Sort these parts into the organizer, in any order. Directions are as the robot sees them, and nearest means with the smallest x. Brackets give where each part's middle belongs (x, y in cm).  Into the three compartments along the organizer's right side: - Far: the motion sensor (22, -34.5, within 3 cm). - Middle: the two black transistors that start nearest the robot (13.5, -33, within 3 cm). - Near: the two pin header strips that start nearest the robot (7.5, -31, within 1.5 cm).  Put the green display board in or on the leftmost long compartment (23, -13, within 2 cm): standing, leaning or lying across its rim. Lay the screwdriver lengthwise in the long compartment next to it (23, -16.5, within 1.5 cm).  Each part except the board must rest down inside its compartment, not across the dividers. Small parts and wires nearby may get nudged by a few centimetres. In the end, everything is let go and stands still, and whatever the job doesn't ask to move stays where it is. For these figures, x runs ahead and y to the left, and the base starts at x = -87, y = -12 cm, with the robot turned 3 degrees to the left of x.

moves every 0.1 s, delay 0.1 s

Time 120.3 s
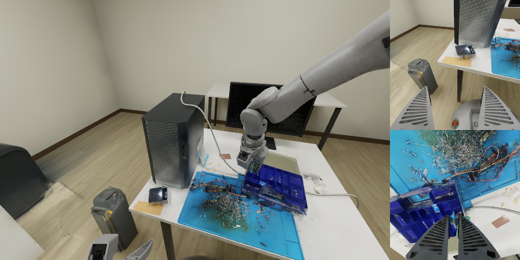C530 R568631385523594526427499568021e597501313 L449646319498564576600501501119e439564174 E500530

R511501502500505500500
R514501501500507500500
R517501501501508500500
R518501501500508500500
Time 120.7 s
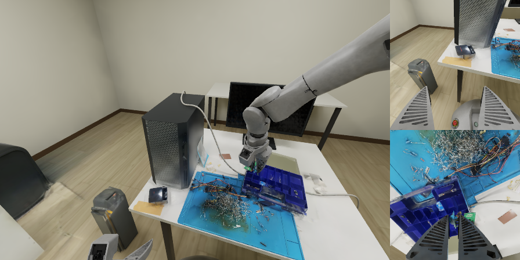C530 R571631386524594524432499573021e598502313 L449646319498564576600501501119e439564174 E500530

R519502501500508499500
R514502501500506499500
R515502499500506500500
R517502500500507500500
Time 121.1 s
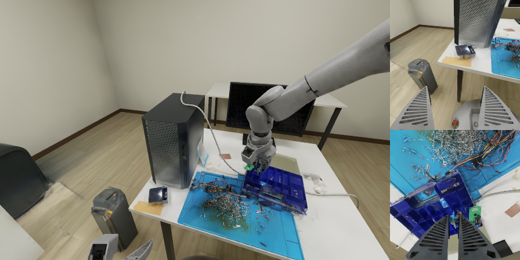C530 R576631386526594522439499579021e599503312 L449646319498564576600501501119e439564174 E500530

R519502500500508499500
R519503500500508499500
R519503500500508500500
R517502500500506500500
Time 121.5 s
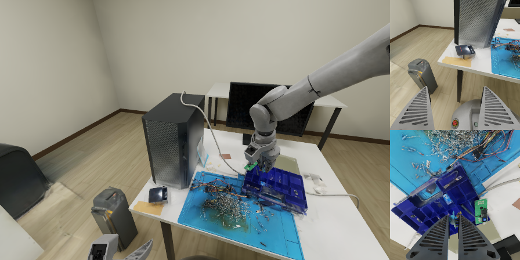C530 R583632386528594519448499585021e601504312 L449646319498564576600501501119e439564174 E500530

R517502500500506499500
R518503499500507499500
R519503499500508499500
R519503499500508500500
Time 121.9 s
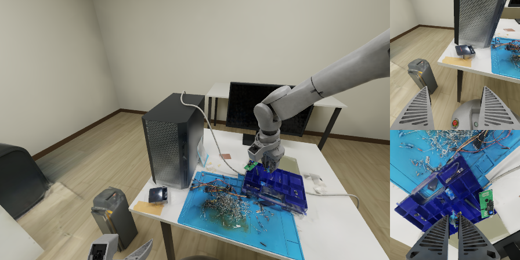C530 R588632386530594516455499589021e603506311 L449646319498564576600501501119e439564174 E500530

R519503500500507500500e507510498
R518503500500507499500
R517503501500507499500
R517503500500507500500
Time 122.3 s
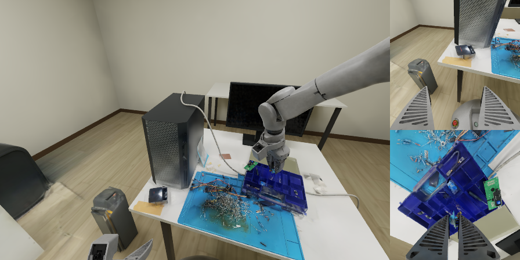C530 R595633386531594513464499593021e604508311 L449646319498564576600501501119e439564174 E500530

R517503500500507500500
R518503500500507499500
R517504500500507499500
R517504499500507500500
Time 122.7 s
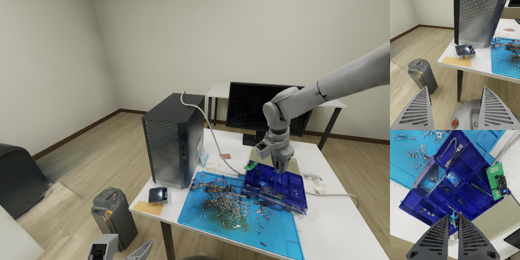C530 R601634386532594510472499596021e605510311 L449646319498564576600501501119e439564174 E500530

R511502499500505500500
R512502500500505500500
R515503500500506500500
R517504499500507499500
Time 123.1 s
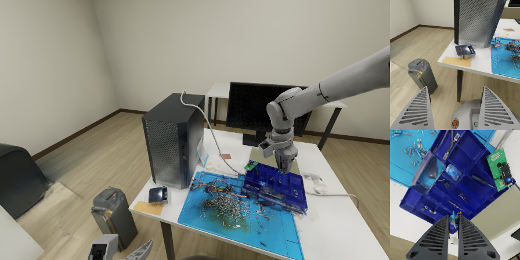C530 R605634386532594508478499598021e606512311 L449646319498564576600501501119e439564174 E500530

R516504499500507499500
R516503500500508500500
R514503500500507500500
R515503499500506499500
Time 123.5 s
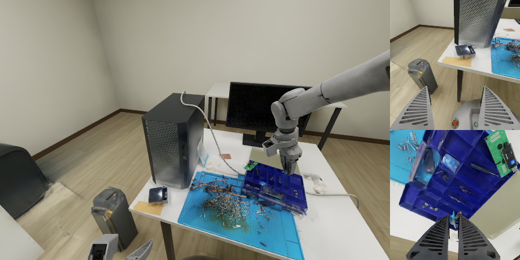C530 R611635386532595504489500599021e606515311 L449646319498564576600501501119e439564174 E500530

R516503499500507500500
R517503499500508500500
R517504499500507500500
R513503499500505499500
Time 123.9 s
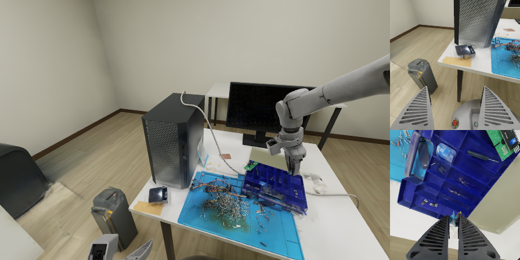C530 R617636386532595501498499600021e606517311 L449646319498564576600501501119e439564174 E500530

R513504499500506499500
R515505499500508500500
R515505499499507500500
R511509499499505499500
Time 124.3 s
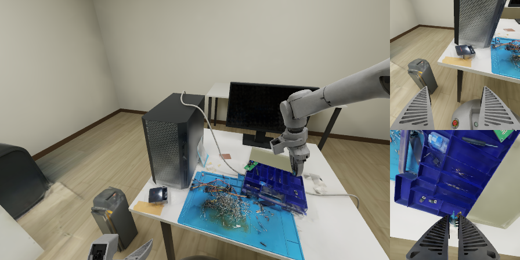C530 R621637385532595498506500600021e606520311 L449646319498564576600501501119e439564174 E500530

R506514500
R504514499
R502514500
R499515501
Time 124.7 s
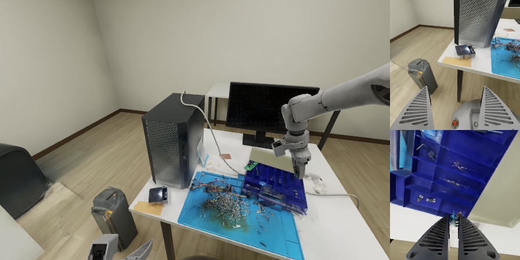C530 R624642385533594496509501600021e605524312 L449646319498564576600501501119e439564174 E500530

R499515501
R500513501
R500512501
R499507501501500500516
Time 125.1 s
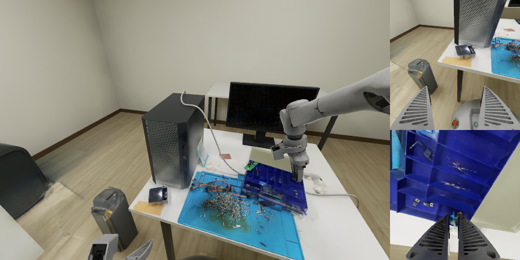C530 R624646385533594496509501600021e604527313 L449646319498564576600501501119e439564174 E500530

R499503501501500500516
R501501500500500500509
R502500501
hold
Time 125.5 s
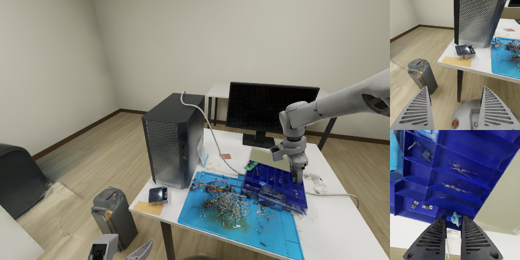C530 R623648385532595497509500600035e604528313 L449646319498564576600501501119e439564174 E500530

hold
R501496500
R501492500
R502487500
R504485500
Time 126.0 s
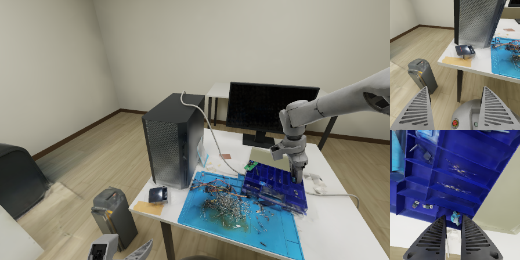C530 R622646385532595497509500600035e605526313 L449646319498564576600501501119e439564174 E500530

R504485501
R504485501
R505484500
R505485500
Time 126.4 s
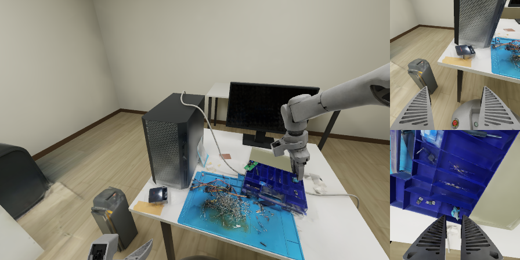C530 R622640385532595497509501600035e606523312 L449646319498564576600501501119e439564174 E500530

R505491500
R505496500
R505498499
R504499500
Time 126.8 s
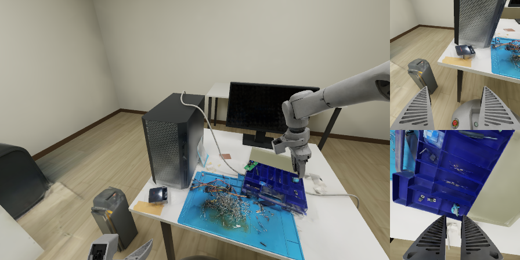C530 R623638385532595497509500600035e606521312 L449646319498564576600501501119e439564174 E500530

R504499500
R504499500
R503499499
R502499500
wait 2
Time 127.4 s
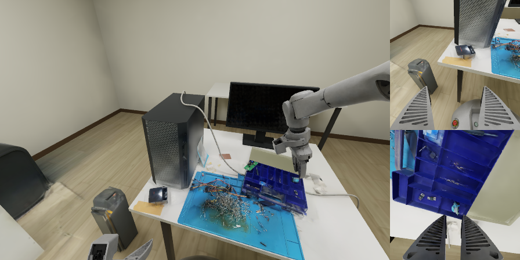C530 R624638385532595497509500600035e606521312 L449646319498564576600501501119e439564174 E500530

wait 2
R496500496500501500495
R492499491500502500495
R489499489500503500494
R490499491501503501494
R489500492501503501494
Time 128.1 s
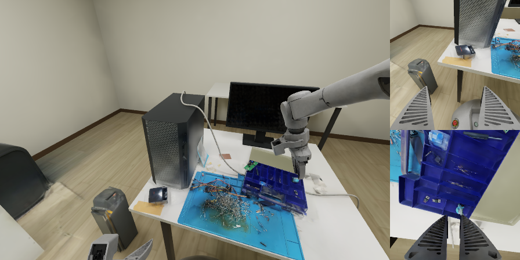C530 R621637381533594496512500599025e606519311 L449646319498564576600501501119e439564174 E500530

R489500491500503501494
R488499491500502501494
R487499491501502501494
R486499491501503501500
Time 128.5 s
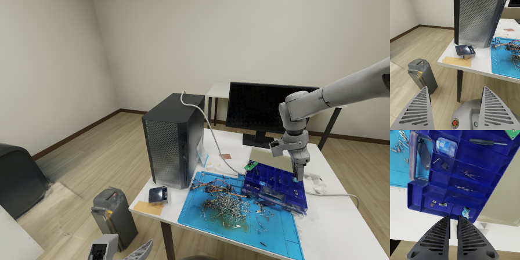C530 R617637378533594494515501599016e607518311 L449646319498564576600501501119e439564174 E500530

R487499491501503501500
R489499492
R489499491500503501500
R487499491500503501500
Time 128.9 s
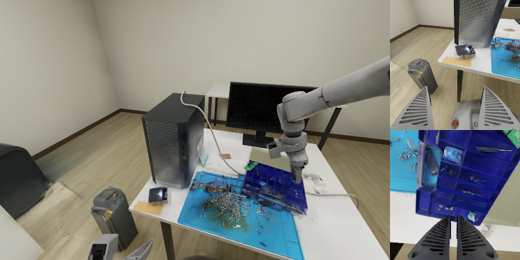C530 R613637373532595493519501598013e607516310 L449646319498564576600501501119e439564174 E500530

R487499491501503500500
R487499491
R488499490500502501500
R487499490500503501500
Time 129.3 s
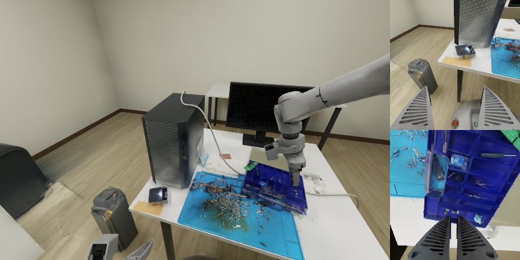C530 R608637369532594492522500598013e607515310 L449646319498564576600501501119e439564174 E500530

R488499491501503501500
R488500490500503501500
R488500490500503500500
R488501490500503500500
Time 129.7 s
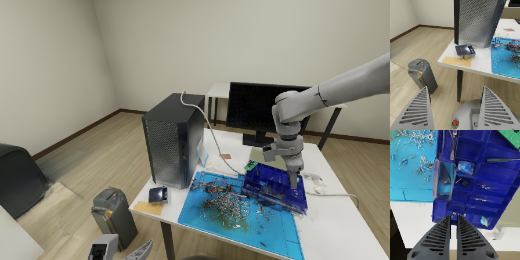C530 R605636366531595492526500597013e607515310 L449646319498564576600501501119e439564174 E500530

R488502489
R488502489500502501500
R487502488500503501500
R488503488500503500500
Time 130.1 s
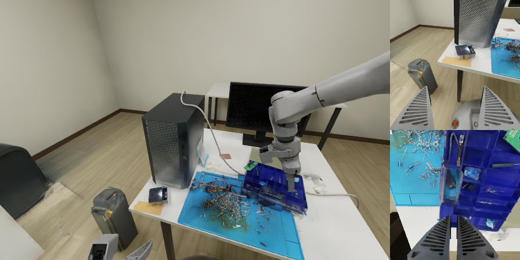C530 R600637362531595491529500596013e607515310 L449646319498564576600501501119e439564174 E500530

R489503488500503500500
R489503488
R489503488500503501500
R489504488500503501500e496497502
